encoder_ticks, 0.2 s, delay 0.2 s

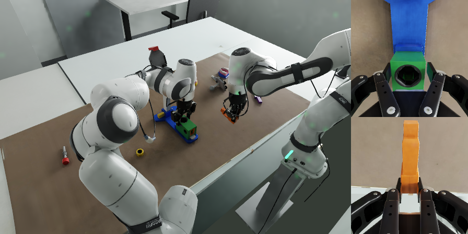R joints 15 -30 28 -148 16 114 28, 245 -147 132, -10 -6 -99, 9 -99 5, 25. L joints 26 42 -84 -116 49 113 -76, 423 32 72, 1 2 -100, 1 -100 -2, 67. Camera -175 522 868, 57 -42 -70, -59 -81 0
2215,1709,2371,364,2227,3344,2367,25,2347,2526,1097,724,2603,3336,1187,67

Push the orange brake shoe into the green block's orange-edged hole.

2239,1725,2456,394,2255,3413,2475,0,2373,2522,1052,742,2586,3298,1199,67
